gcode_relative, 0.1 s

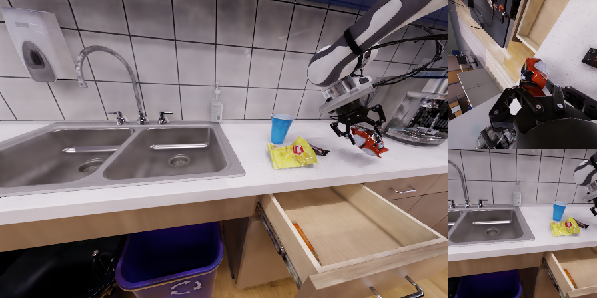R 573 -192 272, -55 -37 -75, 63 41 -66, 63. Camera 250 410 441, 86 -23 -46, -24 -97 5

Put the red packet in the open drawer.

G91 G1 X-0.5 Y0.1 Z0.4 A0.0 B0.2 C0.0 S63.3
